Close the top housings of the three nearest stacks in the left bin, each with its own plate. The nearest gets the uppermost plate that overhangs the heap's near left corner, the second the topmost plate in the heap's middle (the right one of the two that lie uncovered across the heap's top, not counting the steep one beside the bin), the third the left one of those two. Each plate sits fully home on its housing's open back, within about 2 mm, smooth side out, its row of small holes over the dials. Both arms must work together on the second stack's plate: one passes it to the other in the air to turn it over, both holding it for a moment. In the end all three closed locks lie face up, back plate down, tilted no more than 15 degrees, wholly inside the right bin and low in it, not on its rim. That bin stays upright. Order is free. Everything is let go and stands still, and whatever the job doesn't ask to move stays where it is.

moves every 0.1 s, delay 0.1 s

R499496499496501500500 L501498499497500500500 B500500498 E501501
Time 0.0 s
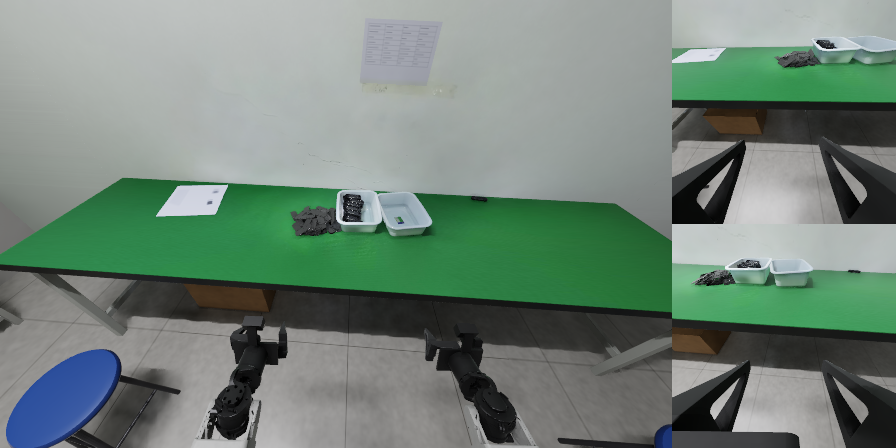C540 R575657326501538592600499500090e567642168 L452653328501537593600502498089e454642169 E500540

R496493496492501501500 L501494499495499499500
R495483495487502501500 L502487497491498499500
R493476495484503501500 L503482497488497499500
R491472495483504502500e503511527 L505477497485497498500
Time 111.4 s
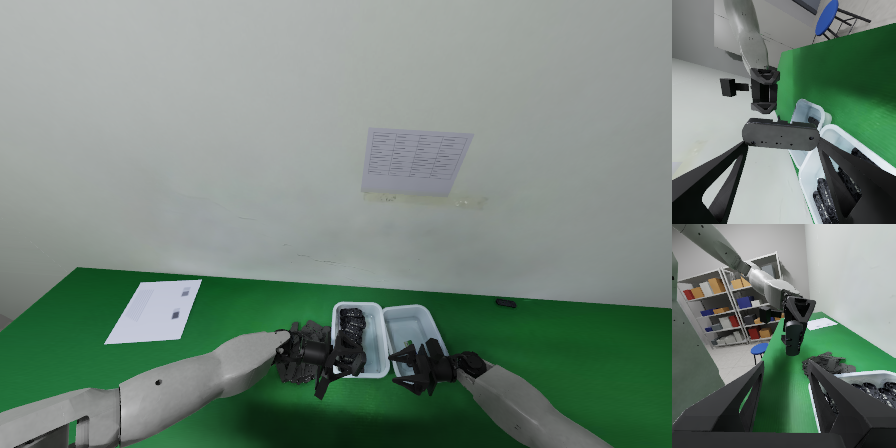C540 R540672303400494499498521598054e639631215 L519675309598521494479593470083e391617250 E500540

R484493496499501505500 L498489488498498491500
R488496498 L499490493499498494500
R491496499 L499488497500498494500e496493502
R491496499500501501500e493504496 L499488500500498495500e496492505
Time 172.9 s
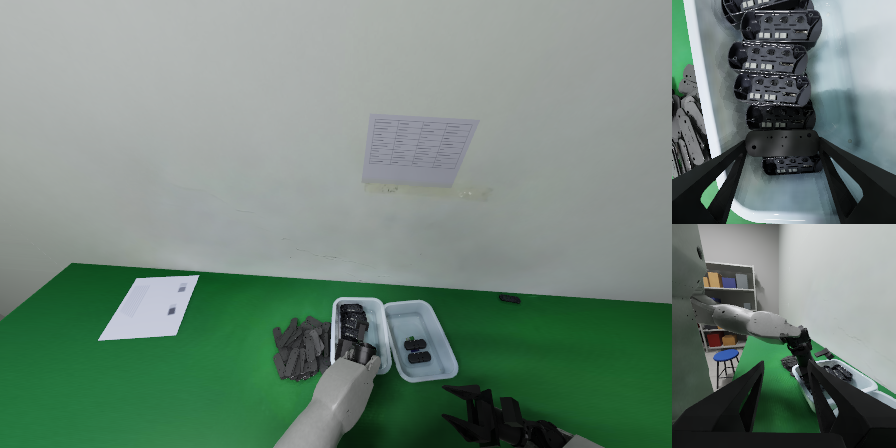C540 R567665285405487530530500595054e657608190 L519722332494591541597515483085e463656221 E500540

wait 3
L501498500
L501497500
L500496500
L500492498
L501488497
L501485494
L501483491
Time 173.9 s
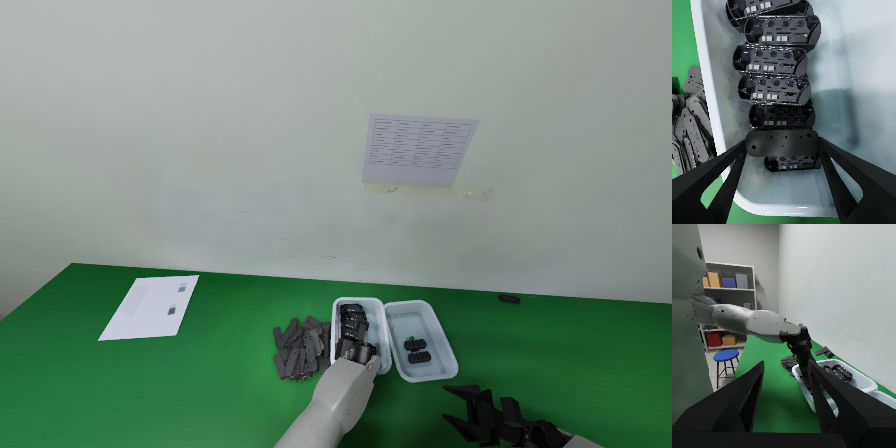C540 R567665285405487530530500595054e657608190 L519720332493591541597515482085e463656220 E500540

L501483488
L501483487
L501487489
L500490493
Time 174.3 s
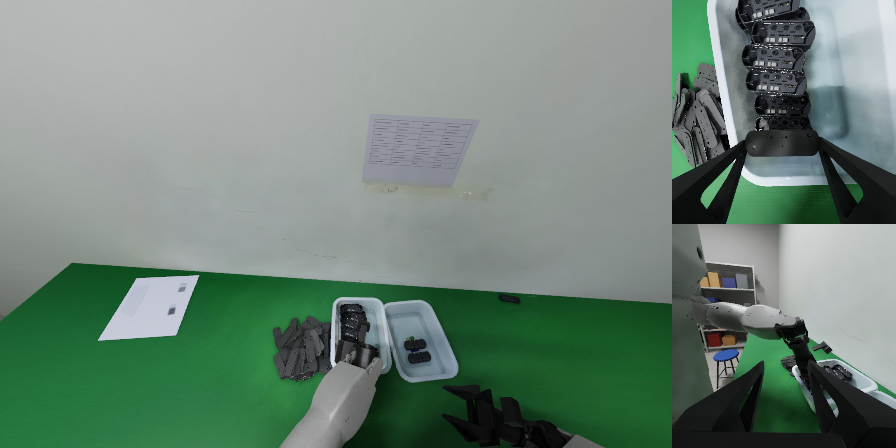C540 R567665285405487530530500595054e657608190 L520715328494591541597514483085e462656217 E500540

L497494498
L498496499
L499497499
L499497499
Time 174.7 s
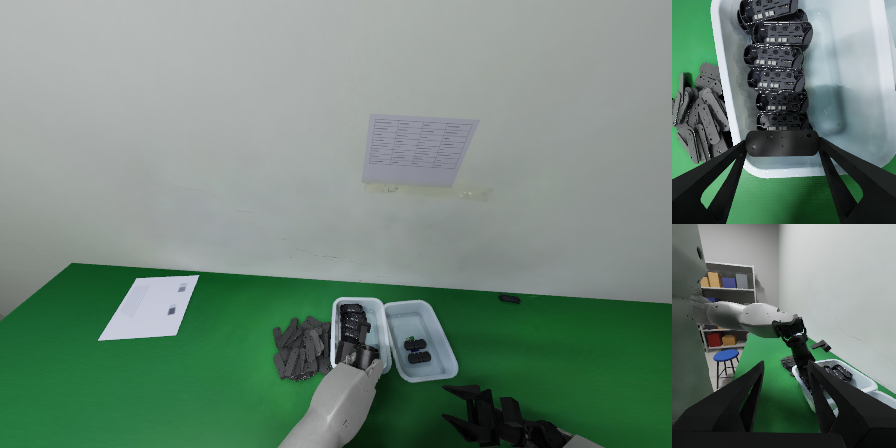C540 R567665285405487530530500595054e657608190 L520713327494591541597515483085e460656216 E500540

L499497500
L500497499
L500497499
L500498500
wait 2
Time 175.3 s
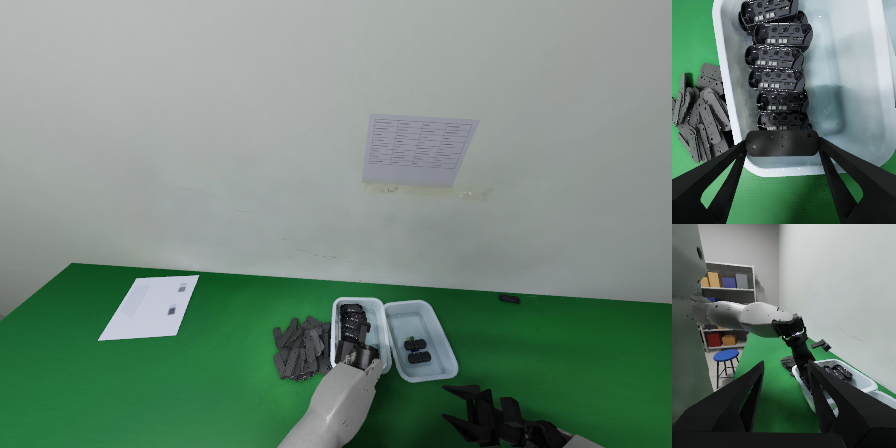C540 R567665285405487530530500595054e657608190 L519713327494591541597515483085e460656216 E500540

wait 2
L502499502
L504500505
L507501509
L510502514
L510501517501500500500
L510501516e516497511
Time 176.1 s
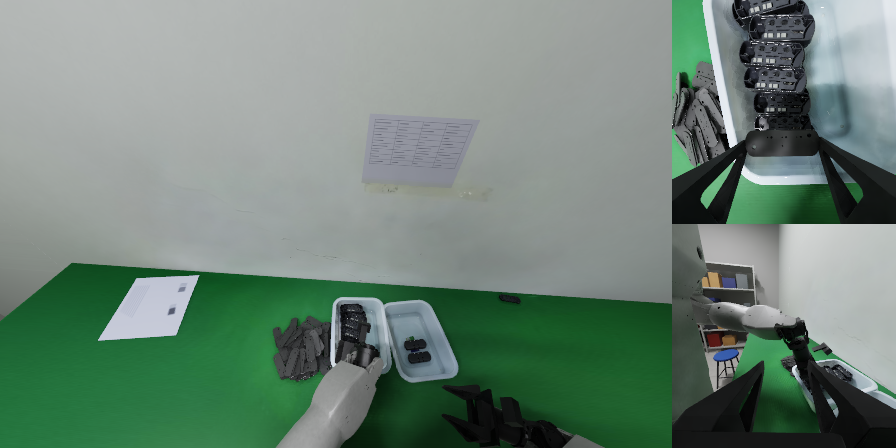C540 R567665285405487530530500595054e657608190 L520716328492592540597516482085e461656219 E500540

L504504510e511498505
L500506504
L500505500
L497504500
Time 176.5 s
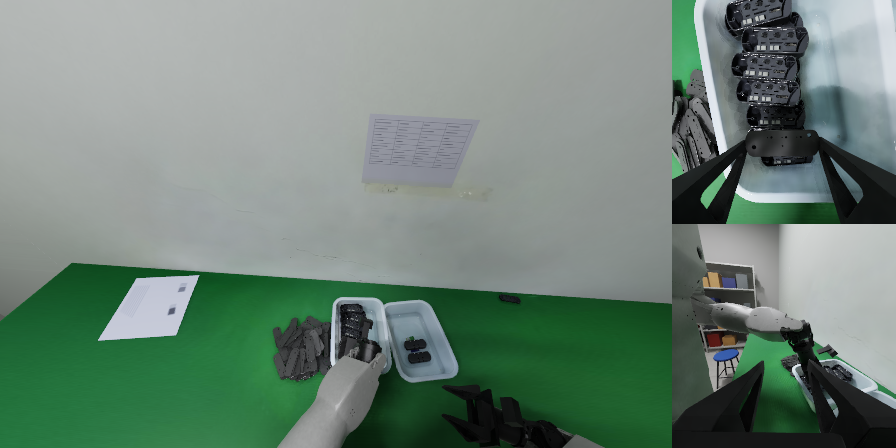C540 R567665285405487530530500595054e657608190 L522718331493591540597515482085e464656221 E500540

L495504500
L494505500
L495503500
L496502500
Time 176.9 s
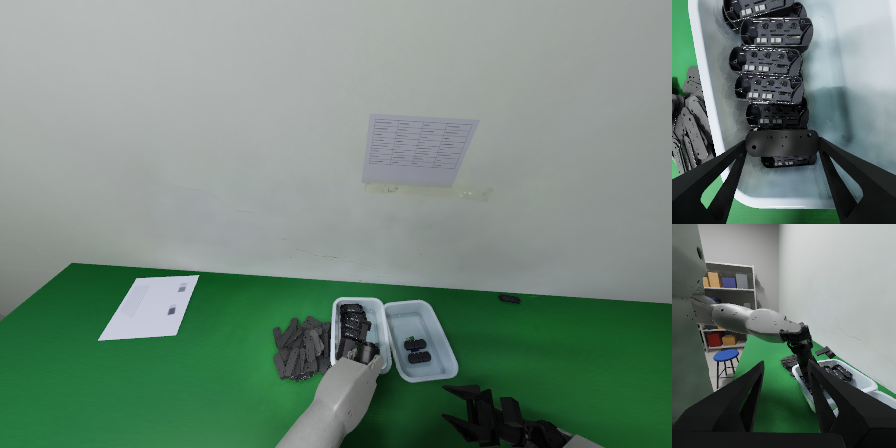C540 R567665285405487530530500595054e657608190 L521720331493591540597515482085e463656221 E500540

L497503500
L498502501
L497501501e503499498
L498500501e504499497
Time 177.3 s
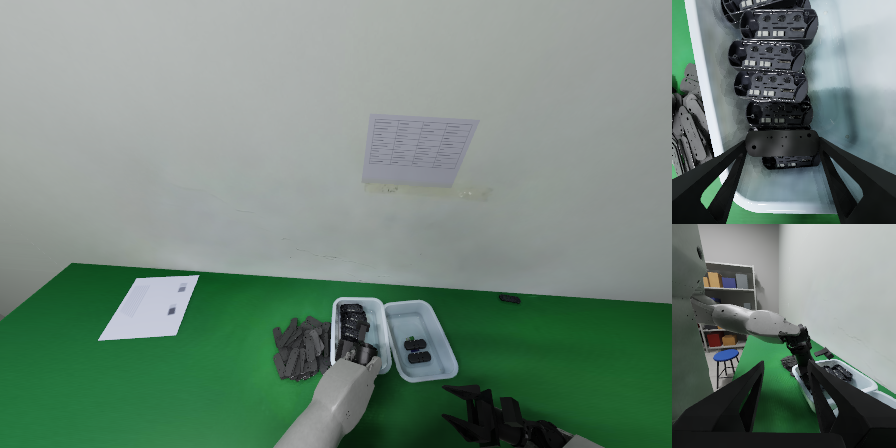C540 R567665285405487530530500595054e657608190 L520721331493591540597515482085e462656221 E500540

hold
L502499499
L503498499
L502498500
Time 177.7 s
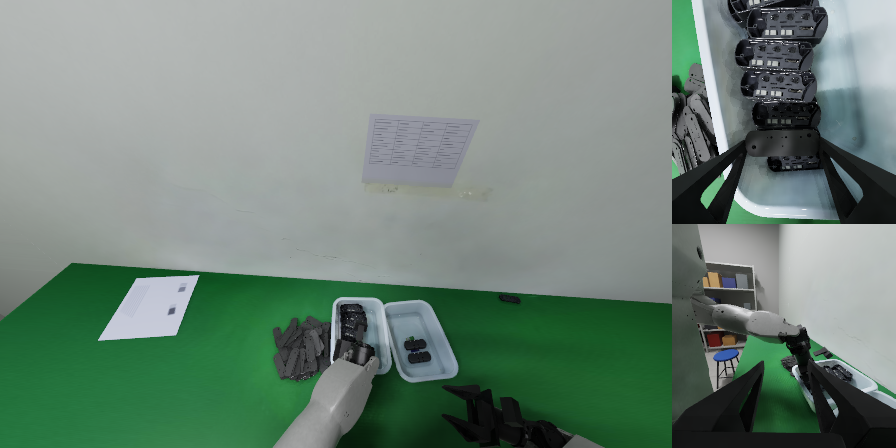C540 R567665285405487530530500595054e657608190 L518722331492591541597516482085e462656220 E500540

L502498500
L501498500
hold
hold
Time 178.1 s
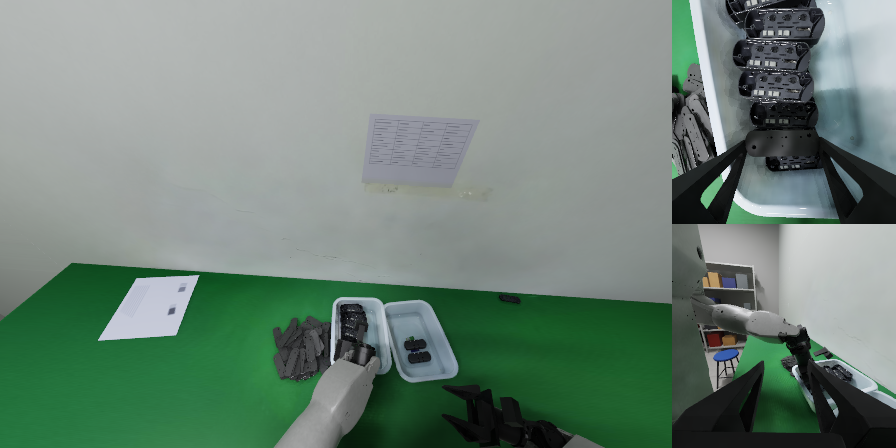C540 R567665285405487530530500595054e657608190 L518722331493591541597516482085e462656220 E500540

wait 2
L500499501
L500500500
L499501500
L498502500
L498503499
L497503499
L498503499
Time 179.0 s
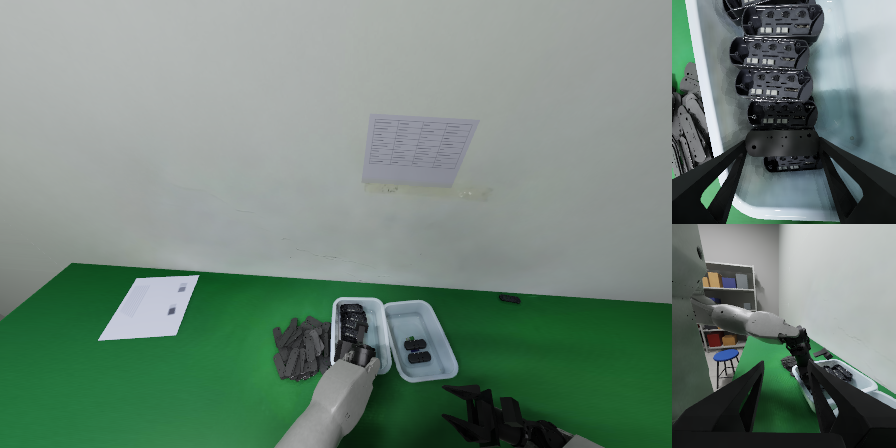C540 R567665285405487530530500595054e657608190 L519723331493591541597515482085e462656220 E500540

L498502499
L497502499
L498501499
L498501499
L498501499
L498501499
L498501499
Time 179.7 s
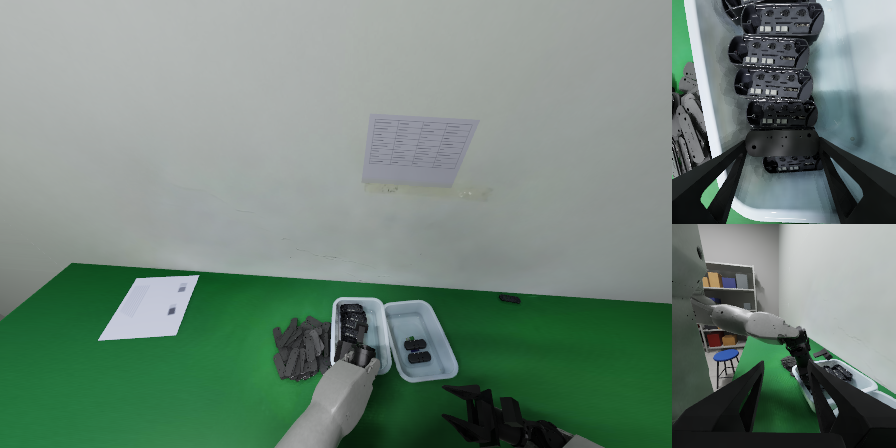C540 R567665285405487530530500595054e657608190 L519723331493591541597515482085e462656220 E500540

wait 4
L499500500
L499501500
L498502499
L498504499
L497505499
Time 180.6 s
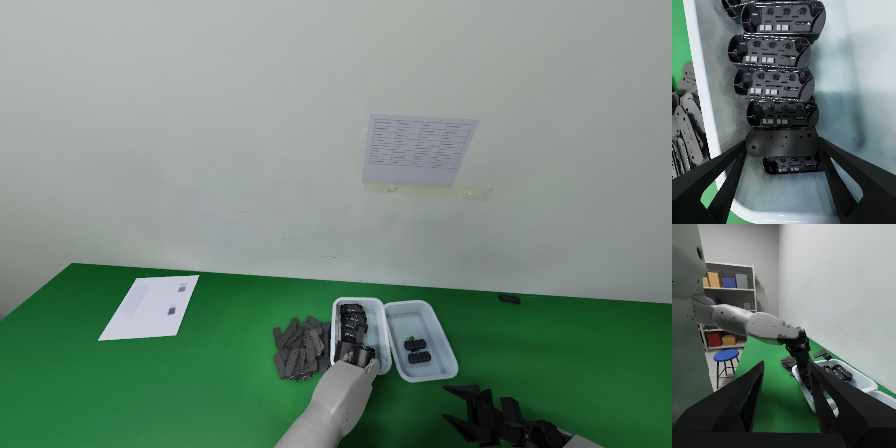C540 R567665285405487530530500595054e657608190 L519724331493591542597515482085e462656220 E500540

L497505498
L497505498
L497505498
L497504498
